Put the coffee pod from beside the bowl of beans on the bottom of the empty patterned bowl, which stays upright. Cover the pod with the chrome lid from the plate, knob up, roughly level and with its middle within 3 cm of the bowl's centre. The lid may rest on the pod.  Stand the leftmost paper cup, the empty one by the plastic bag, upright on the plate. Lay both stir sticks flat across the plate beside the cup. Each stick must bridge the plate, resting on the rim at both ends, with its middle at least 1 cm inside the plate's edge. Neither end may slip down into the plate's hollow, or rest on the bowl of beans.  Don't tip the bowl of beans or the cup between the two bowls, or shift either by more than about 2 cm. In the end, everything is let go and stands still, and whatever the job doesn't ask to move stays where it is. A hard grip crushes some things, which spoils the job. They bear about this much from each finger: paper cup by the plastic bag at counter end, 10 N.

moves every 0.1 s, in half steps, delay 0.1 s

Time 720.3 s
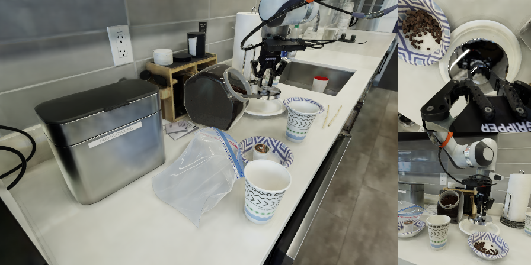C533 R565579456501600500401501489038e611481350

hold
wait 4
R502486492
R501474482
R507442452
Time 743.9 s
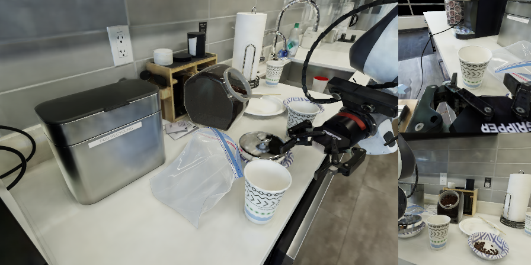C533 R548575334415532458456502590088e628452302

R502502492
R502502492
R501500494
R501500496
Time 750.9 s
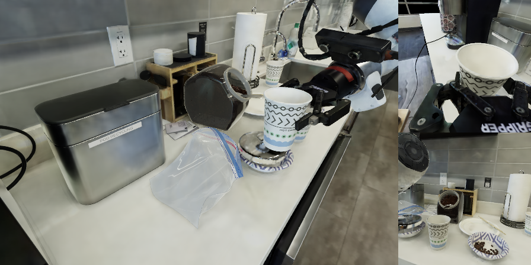C533 R542551351415535460457499590077e632452293

R545472667496504499500
R542482673496510501500
R537494678496516501500
R535500680496522501500
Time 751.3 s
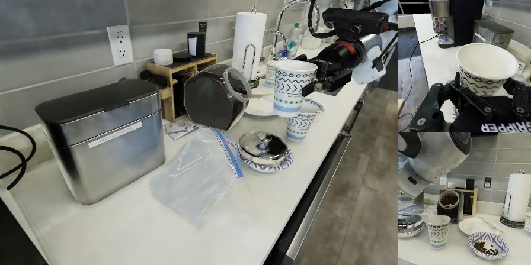C533 R552546374413535466463499593077e631452302

R528506683498526500500
R524510684498530502500
R515516690498536502500
R505522698500540502500
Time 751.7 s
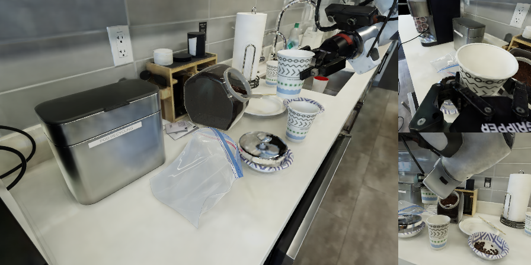C533 R560545398409535478477500597077e631455313

R494536702500542502500
R488544703500542502500
R480560700500540502500
R477574697500540502500
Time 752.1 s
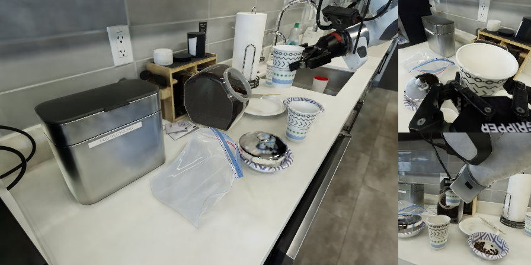C533 R563548423406535497497500600077e630459325

R473594686500534502500
R467612673500530502500
R463628640502520500500
R461638611502512500500
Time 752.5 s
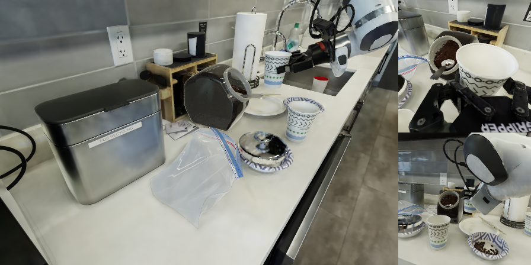C533 R564560444407535511512502599077e627467339

R463634578504506501500
R465624556506506501500
R469600543508506502500
R471580535508506502500
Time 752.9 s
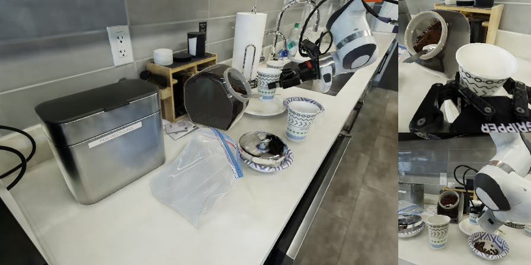C533 R562578450407535511513503599077e625477350

R473560534508504502500
R474546532508504502500
R474534530508504502500
R475524526508506502500
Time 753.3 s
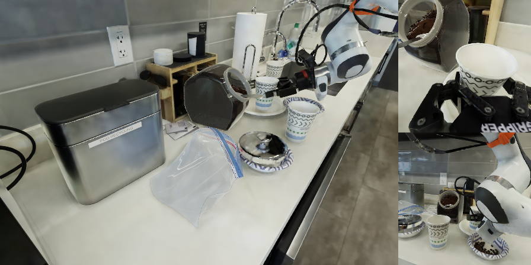C533 R562584451407535511513503599077e625481354

R475520524508506502500
R475516524506506501500
R475518524506506501500
R475518522506506501500
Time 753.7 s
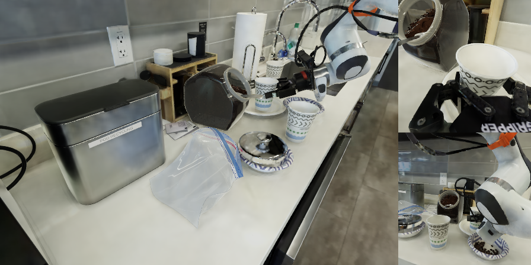C533 R562584452407535512513502599077e624482354

R478518518506504501500
R486514511
R494508509
R501502506
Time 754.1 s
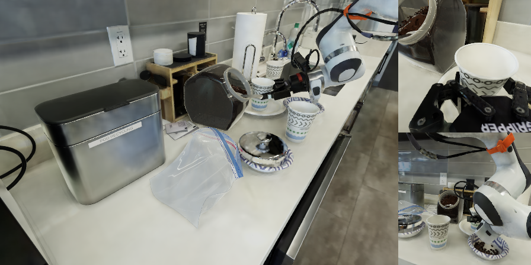C533 R558586453407534514515500599077e624483355

R504498503
R504496499
R503496496
R501498496
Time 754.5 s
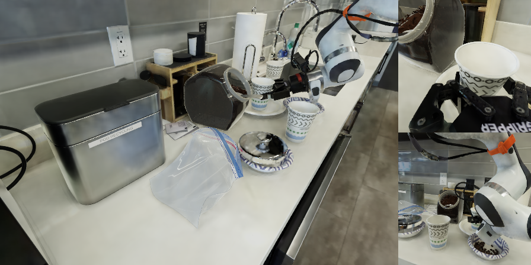C533 R559586454407534514515500599077e624484356

R499498496
R499498496
R499498496
R499498496
R499498496
R499498496500500500511
R499498496500500500511
R501498496500500500508
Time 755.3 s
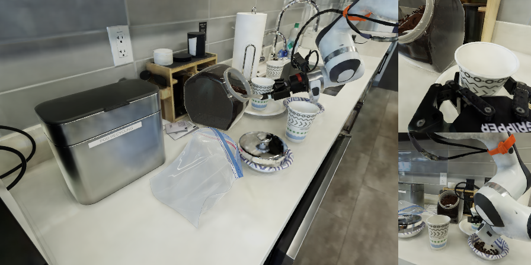C533 R559586454407534514515500599089e624484356

R501498496
R501498496
R501498496
R501498496
R501498496
R501498496
R501498496
R507498495
R515500495
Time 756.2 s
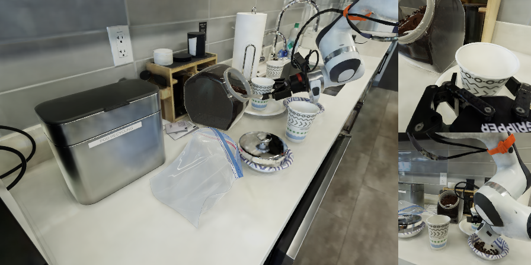C533 R559586454407534514515500599088e624483356

R523500496
R529500495
R540496495
R546492493
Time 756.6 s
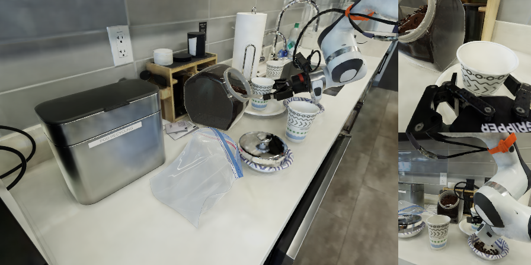C533 R561586454407534515516500599088e625483355

R557482489
R564474484
R573456479498494500500
R578438476498494500500
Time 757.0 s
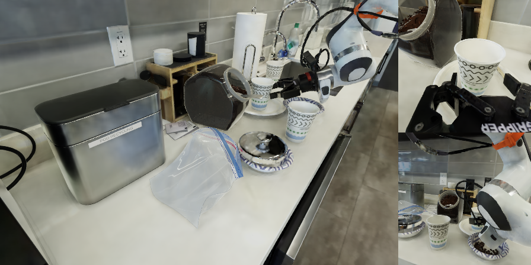C533 R569584454407534517518499598088e628480353

R574426475498494500500
R570422475496494499500
R554436476494494501500
R539454477492494500500
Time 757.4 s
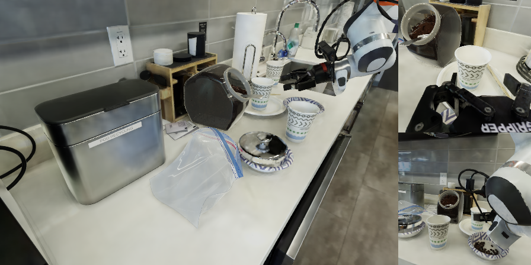C533 R580573453407533518518496598088e631475349

R522478480490494500500
R512494482490494498500
R507502485490494498500
R507504487492494498500
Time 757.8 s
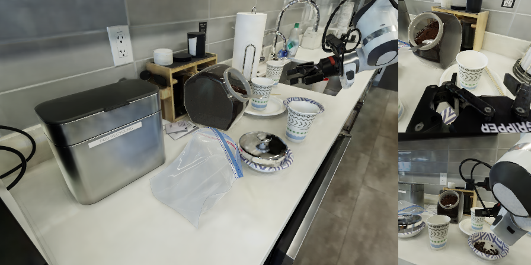C533 R582570452407533517517497598088e632473347

R506502489492494498500
R506502489492494498500
R505500493494496499500
R504498499
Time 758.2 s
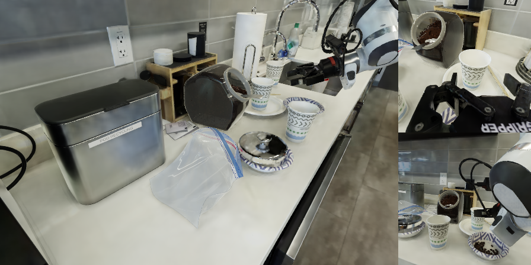C533 R582570450407534515515499599088e632473347

R504498503
R501498504
R499498506
R499500506
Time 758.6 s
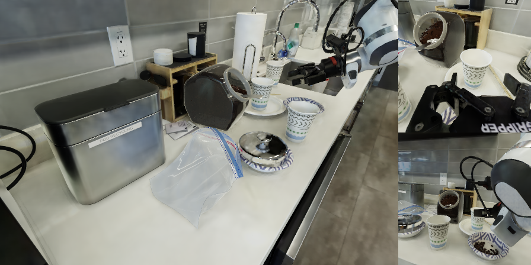C533 R582570450407534514515500599088e632473346

R499500506
R499502504
R500504502
R500504502
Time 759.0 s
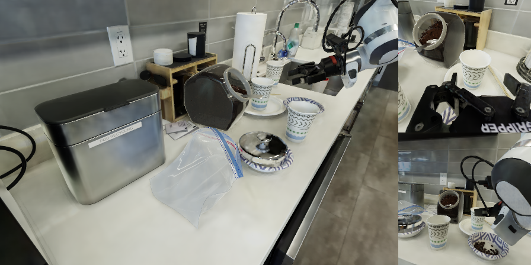C533 R582569450407534514515500599088e632473346

R500504502
R500504502
R500504502
R500504502
R500504502
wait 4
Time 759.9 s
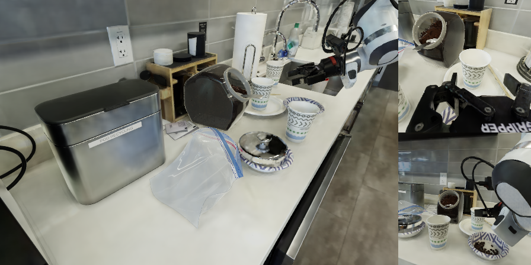C533 R582570450407534514515500599088e632473347

hold
hold
hold
hold
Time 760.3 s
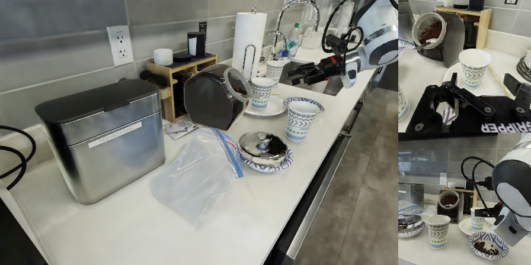C533 R582570450407534514515500599088e632473347

done
